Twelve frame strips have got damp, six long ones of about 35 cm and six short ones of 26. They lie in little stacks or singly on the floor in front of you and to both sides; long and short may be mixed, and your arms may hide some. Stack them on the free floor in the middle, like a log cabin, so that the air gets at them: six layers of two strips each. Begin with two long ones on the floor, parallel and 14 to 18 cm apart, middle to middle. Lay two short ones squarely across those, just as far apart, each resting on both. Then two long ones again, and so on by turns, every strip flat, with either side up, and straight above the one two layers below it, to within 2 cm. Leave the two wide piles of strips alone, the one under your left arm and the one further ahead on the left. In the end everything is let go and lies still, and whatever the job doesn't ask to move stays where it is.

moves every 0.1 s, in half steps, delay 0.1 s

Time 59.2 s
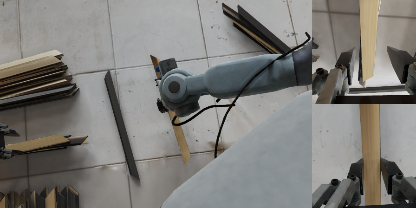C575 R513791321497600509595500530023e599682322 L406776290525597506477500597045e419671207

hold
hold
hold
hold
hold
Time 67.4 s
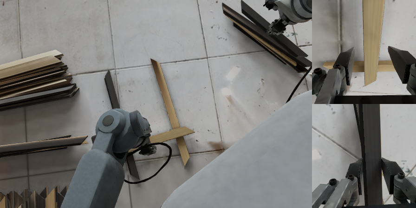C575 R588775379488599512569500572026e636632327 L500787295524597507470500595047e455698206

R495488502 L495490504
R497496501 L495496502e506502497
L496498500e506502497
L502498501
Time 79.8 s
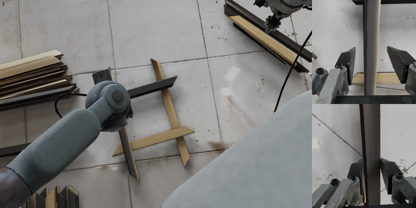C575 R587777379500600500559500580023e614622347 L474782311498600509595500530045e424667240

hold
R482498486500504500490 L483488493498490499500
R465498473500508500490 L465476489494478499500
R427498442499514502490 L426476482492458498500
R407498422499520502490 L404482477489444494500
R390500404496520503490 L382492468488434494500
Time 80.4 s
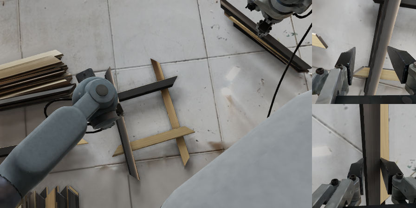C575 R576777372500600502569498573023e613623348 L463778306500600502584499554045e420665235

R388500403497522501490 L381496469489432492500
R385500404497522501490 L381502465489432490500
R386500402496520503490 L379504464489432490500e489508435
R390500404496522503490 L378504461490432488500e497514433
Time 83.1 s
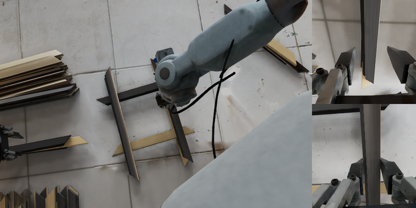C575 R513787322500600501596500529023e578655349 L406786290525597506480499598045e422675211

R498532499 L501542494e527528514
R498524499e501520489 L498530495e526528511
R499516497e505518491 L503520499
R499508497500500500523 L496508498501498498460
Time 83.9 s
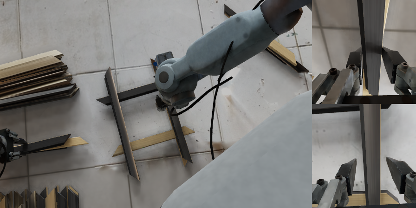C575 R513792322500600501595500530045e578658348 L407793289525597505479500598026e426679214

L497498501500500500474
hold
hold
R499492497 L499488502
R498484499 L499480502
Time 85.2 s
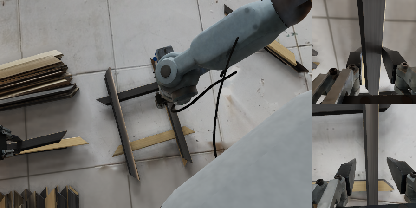C575 R512782322499600500595500531046e581654349 L406781289525597506479500598026e425678208

L502502496
L502502496
hold
hold
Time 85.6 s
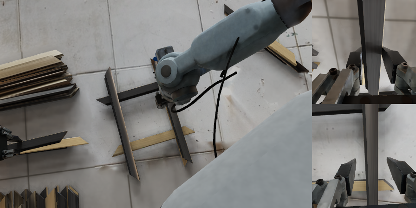C575 R512783322499600500595500530046e583654349 L406781289525597505479500598026e425678208

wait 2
R516488513501498498500 L520490501
R530476525503494499500 L539480502
R561476552505486503500 L580480510500498500490
R585480567505480503500 L612484514
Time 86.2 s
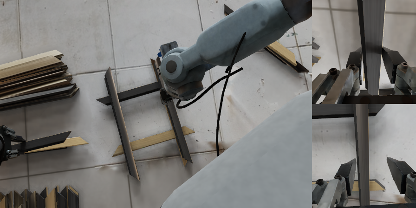C575 R518779327498600502593501536046e589649349 L413778289524597505477501597026e426679205

R607490581506480501500 L637492515503500499490
R604492581505478503500e601456478 L639494514
R610496582505478503500e602460470 L644496514503500499490
R609500581505480503500 L646496515
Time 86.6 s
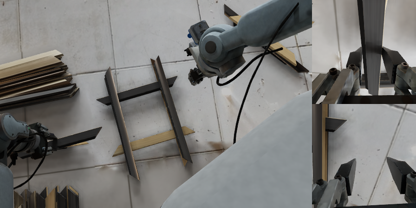C575 R540777343496600506586500551046e607639347 L439777291524597506474500597026e432683200

R609502586505480503500 L645498512501500498490
R612500588508480502500 L644500514501498498490
R613500590508480502500 L642500513
R614502589505480503500 L645500512501500498490
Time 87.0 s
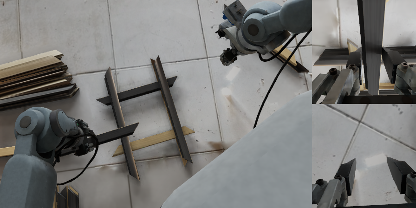C575 R561778359492599509577500564046e621631341 L466778293524597507472500596026e440690200

R609506589505480503500e543482470 L634502511501498498490
R610508587505482503500e534490475 L628504510
R592512570504486502500 L606508508
R579514564506490501500 L591510507501500498490
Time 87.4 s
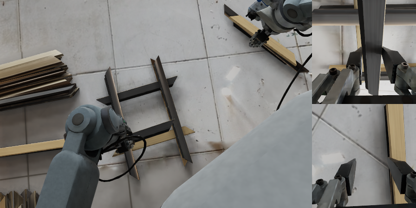C575 R581779375488599510567501574046e627628337 L491778295524597507471500596026e448695203

R551520540504492502500 L559516504
R537526524 L540522501
R514518512 L516516499
R506506505 L507508499
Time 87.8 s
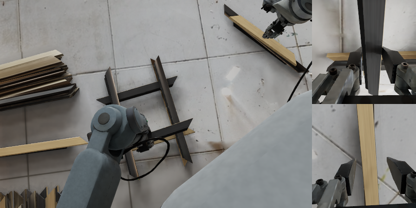C575 R588782380487598511564500577046e627629337 L499781296525597508470500596026e453697205

hold
hold
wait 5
R496518498500496500500 L500512500
R494534495 L500526500500504500490
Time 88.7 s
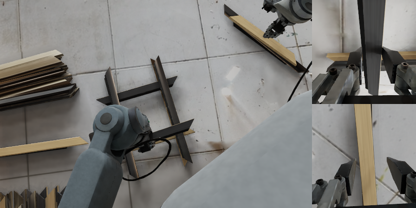C575 R588784381486598511563500577046e626631338 L499782297524597508470500596026e454698205

R496542491 L500534496
R500540496501498498500 L500534496500504500490
R503528499 L499524497
R503520499 L502516496
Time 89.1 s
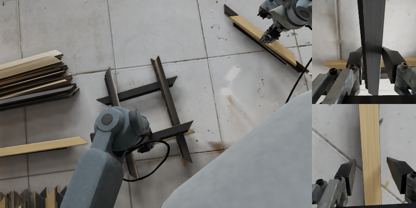C575 R587791379486598511562500579046e622635340 L499788296524597508473499596026e455698206

R504510502500500500460 L503506499498500499522
R502504501500500500460 L504502497498500499522
R499500502500500500465 L501500498500500500520
R500500500500500500475 L500500500500500500507
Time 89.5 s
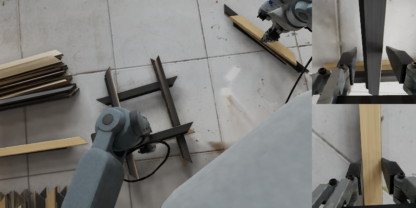C575 R587792379486598511562500579026e621636340 L500789296525597507473500596046e456698206

R500500500500500500475
R500500500500500500475
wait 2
R500490500 L498492499
R500480500 L498482499
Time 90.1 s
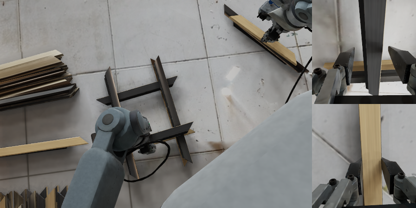C575 R588792379486598511562500579026e622635340 L500789296525597507473500596048e455698206

R497464501 L499468502
R495454502 L497460505
R492452503 L499460506
R493456501 L497462505
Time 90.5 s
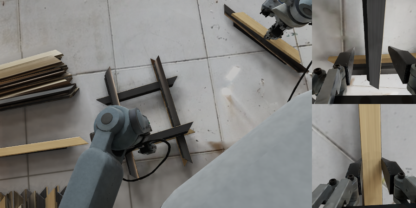C575 R588784379487599511562499579026e625631338 L500782296525597506473501596048e454697206

R493474501 L498476504e482492504
R493490501 L497490505e487494504
R496498500 L496498503
R497498501
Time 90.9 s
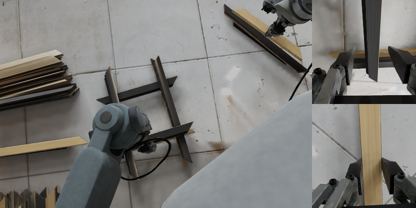C575 R588781379486598511562500579026e628628337 L500779296525597507473500596048e452697206

R497498501
R497498501
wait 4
R481490493500496500490 L478494500499502502500
R464480483500490500490 L456486497500502504500
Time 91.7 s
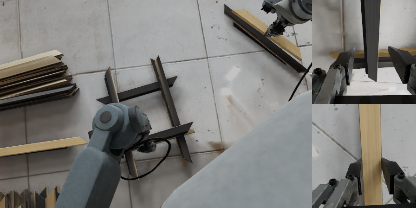C575 R587780379487599511561499579026e627628337 L499779296525597506474500597048e450696206

R419480465499480502490 L414484496497502510500
R392484453499472502490 L390486495496504512500
R369492441498466504490 L366492498497504514500
R365494439499466502490 L361498493497502514500
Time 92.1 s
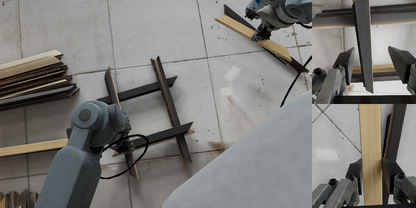C575 R569777371485599509546499589026e624629339 L478776295517598504477500597048e442691205

R369498436499466502490 L361500490497502514500
R366498437499464502490 L361500490497504514500
R371500440499464502490e443538527 L360500492497504514500e448458500
R371498440499466502490e436538528 L360500492497502514500e449458503
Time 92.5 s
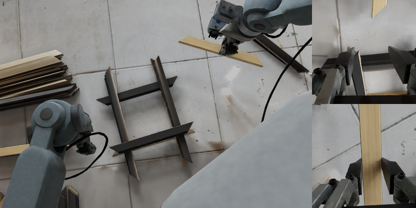C575 R544777360483598505522499597026e614634345 L451776293508600502480499598048e433685204

R373500436497466501490 L358504491496502516500
R372500438497464501490 L362508489494504515500
R373500441499466502490 L367514487495504513500
R378504443500468500490 L370520489497502514500
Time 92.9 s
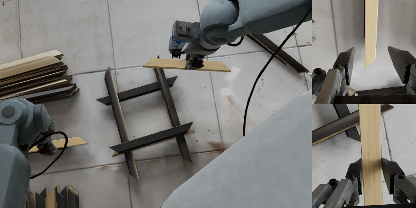C575 R518777348482598500499500600026e597640350 L424777292497600500483499599048e426679205

R384506446500468500490 L396530488497500510500
R388506451500468500490e377506519 L420538490496500507500
R409512462501474498490e384496514 L451540490
R425514470501478498490 L478538495
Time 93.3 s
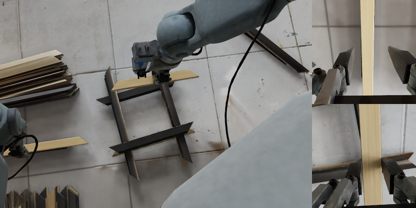C575 R495778337482598496477500597026e578644354 L407783290492600499484499599048e424677207

R455520483501486498490 L493524496
R469522491500492500490 L497510496
R488516496e463492501
R499508497e476486503
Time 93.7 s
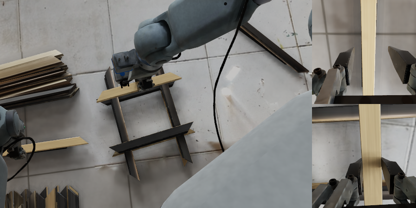C575 R488781334483598494470500596026e566645354 L406786290492600499483500599048e425677208

R503502504
hold
hold
hold
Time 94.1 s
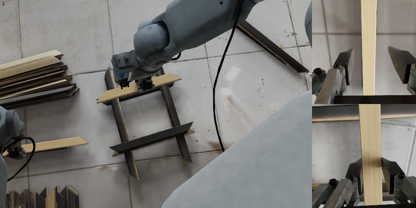C575 R489781334483598495470500595026e564644354 L406786290492600499484500599048e425678208

R500514500 L499518497
R500528500 L498534495
R504536497 L501542489499498502500
R504534497e464500495 L502544488
R503524499e462490498 L503534490
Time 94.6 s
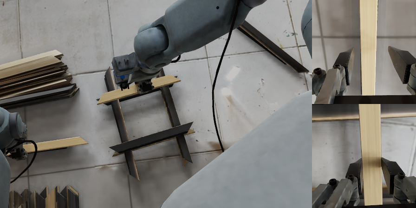C575 R488787333483598494471501596026e561645353 L405793290491600500483499599048e426679209

R503514508 L500522491
R503508508503500499523 L499510493498500499460
R499504502500500500523 L502506496498500499460
R502502496498500499521 L504502497500500500462
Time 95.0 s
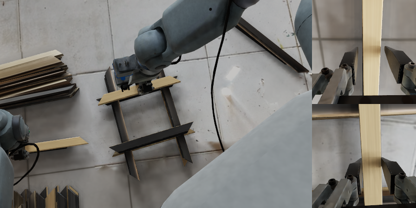C575 R488788334483598495470500595042e558645353 L405795289491600499483500599023e427680210

R501502498500500500507 L503502499500500500477
L503502499500500500477
L502502496500500500477
R502500496
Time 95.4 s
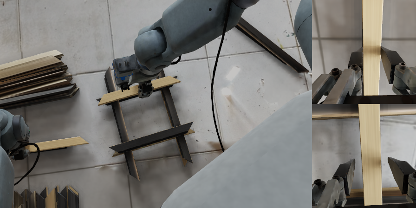C575 R488789335483598495470499595048e557645353 L405795289491600499483500599023e427680210

hold
R501492498 L501488498
R500484500 L501476498
R498468504e488462510 L499456502
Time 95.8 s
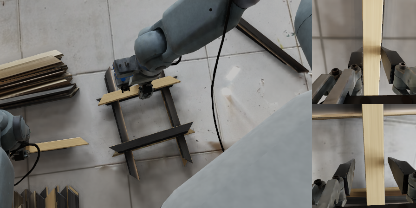C575 R489788334483598495470500595048e557643353 L406794288491600498483500599023e427679209

R498460504e485450512 L499442506
R497458505 L497438510
R500464500 L498440512
R501478503 L497462510
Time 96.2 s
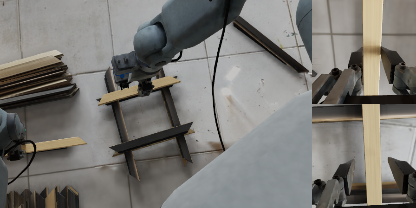C575 R488780334483598495470500595048e556637355 L406784288491600498483501599023e424677206

R499492502e492486503 L497484510
Re491490500 L497494505
R498498504 L498496504
R498498504 L498496504
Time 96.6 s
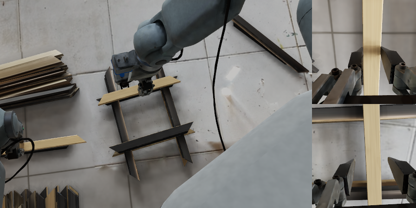C575 R489779334483598495470500595048e556635355 L406782288491600499483500599023e423676205

R498498504 L498496504
R498498504 L496496503
L496496503
hold
hold
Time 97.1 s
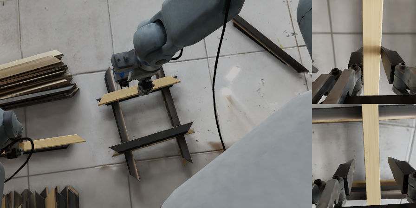C575 R488779334483598495470500595048e557634355 L406782289491600499483500599023e423676205

hold
R520492510500506500500 L510488503500506500490
R540484519501512498500 L520476506500510500490
R578486536499522497500 L545474517500526500490
R604490543499528497500e580470510 L568480522500540500490
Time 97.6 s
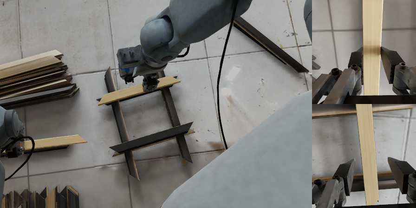C575 R496777338483598497478500598048e564632356 L409778290491600499491500600023e423675205

R625496554500534496500e594470506 L587486527500550500490
R625496550500534496500 L593492528500554500490
R626498552499536497500 L599496531501554498490
R626500552499536497500 L598498528501554498490
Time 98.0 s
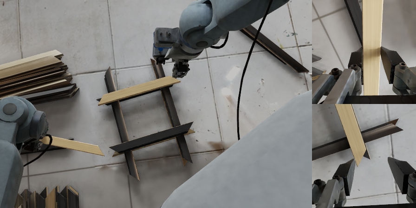C575 R521776350485599501503500600048e583627356 L426776295491600503527500596023e423676208

R625500554499536497500 L595500529500554500490
R626500557497538496500 L597500530500554500490
R626500557497538496500 L598500528500554500490e503500542
R626500561500536496500 L596500528500554500490e504498545
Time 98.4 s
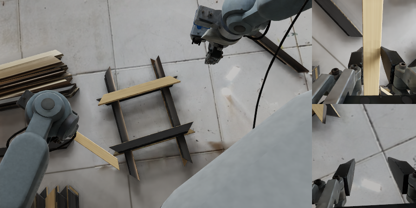C575 R546776361488599503529501596048e602624352 L445776301493600506561500579023e424677214

R627502559500536496500 L592500527500554500490
R628504562499536497500e571498463 L592502527501554498490
R623512562499536497500e560506468 L581504522500548500490
R621518558500536496500 L573504520500542500490
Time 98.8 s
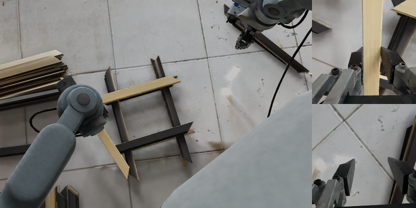C575 R571777372491599505552501585048e614623347 L462776307495600508586500552023e426676223

R596528545499528497500 L561506516498534499490e499482554
R579536539499520497500 L547508513498528499490e494474555
R551540524499512497500 L526508511501520503490
R526538516501506498500 L520512506499514502490
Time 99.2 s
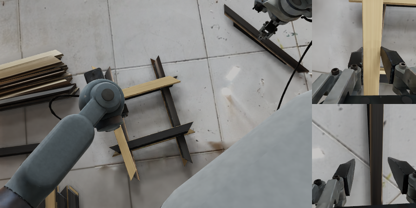C575 R586783379493600506565500576048e617626345 L473777310497600509594499533023e426674232

R507522504 L513510500499508502490e498488521
R504508502 L504504502e494486515
hold
hold
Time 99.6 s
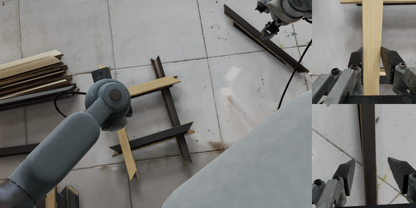C575 R587786380493600506566500575048e614629346 L474778310497600509595500530023e426673235

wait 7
R501518498 L500514500
R499534497 L500528500
R502540496 L500534496
R504538500 L499534493e499490520
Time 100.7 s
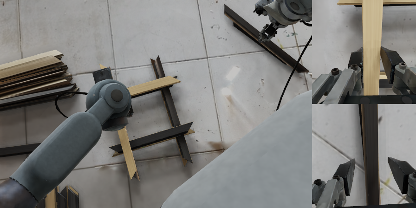C575 R586791379493600506566500575048e612632347 L475782311497600509595500530023e427673236

R504528502 L498526495e494482524
R504520502 L491516500
R503508504500502500460 L493508501500500500523
R502504501500502500460 L497502501500500500523
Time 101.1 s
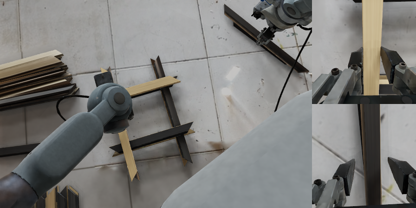C575 R587795380493600506566500575039e609635348 L475785310498600509595500530025e427672238

R502500501501500498462 L498500499500500500520
R503500499501500498478 L496500498500500500506
R503500499500500500478
R503500499500500500478
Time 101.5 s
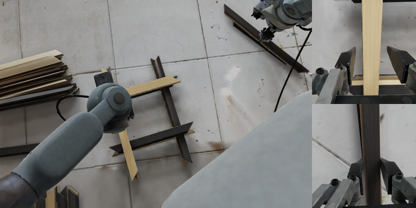C575 R587796380493600506566500575023e609635348 L475785310498600509595499530045e427672238

hold
R503488499 L500492500
R503476499 L500484500
R500456500 L499470502e485474512
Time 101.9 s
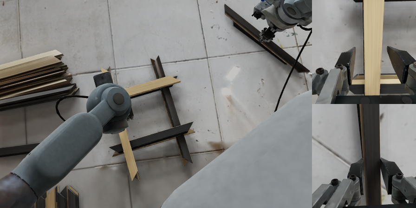C575 R587793380493600506566500575023e611633347 L474784310498600509595500530045e426670238

R496444500 L501462503e481468515
R496442500 L496460503
R494448499e543470477 L500464500
R495470497e529486483 L502480501
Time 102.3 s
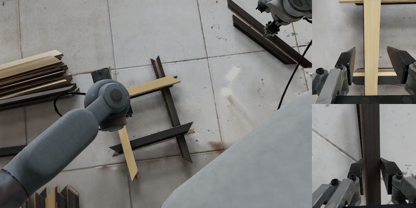C575 R588783380494600506566499575023e616627345 L474777310498600509595500530045e423666240

R491488500 L503492504
R495498497
hold
hold
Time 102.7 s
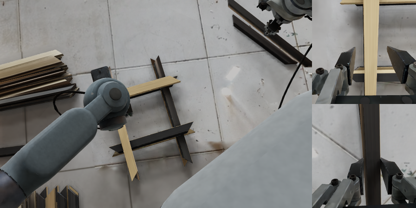C575 R587782380493600506566500575023e620625343 L474776310498600509595500530045e422665239

R487484491500502500490 L483492493496490500500
R473472479500506500490 L467484490494480499500
R433472451499512502490 L432484487493464496500
R405478428499516502490 L412488479491450495500
R384486410498516504490 L391494475489442494500
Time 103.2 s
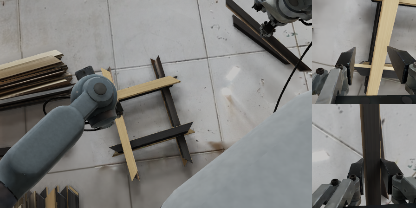C575 R578777373495600508573498568023e620624343 L464773306499600502586499552045e419664234

R382492407496518503490 L391496475490440493500
R384498403496518503490 L387500470489438492500
R387500405499518502490e462542516 L388502469489438490500
R390500404499518502490e458550516 L387504470492438489500
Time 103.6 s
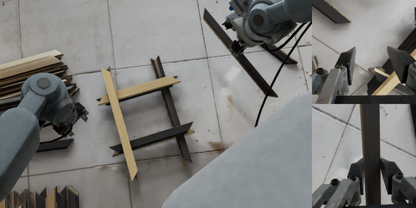C575 R556776356496600509582498557023e614629346 L443772300507600496556499583045e415662224

R386500402496520503490 L385504469493436487500e497512440
R387502405496520503490 L386510468495436488500e505524442
R390502409499520502490 L391518468496436487500
R397502412500518500490e432570505 L398536467496442487500
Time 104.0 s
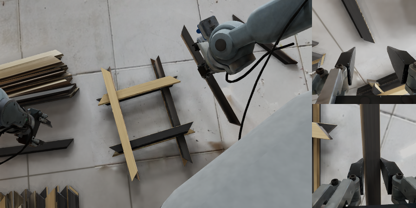C575 R534776339497600509590499543023e602639349 L422774295519598498516499599045e415664215

R402502415497516501490e434574497 L399548470499446488500e524538481
R418506428497516501490 L426562473499460493500e535554493
R431508442499514502490 L457570480499472493500
R454510463500510500490 L488558494498486495500
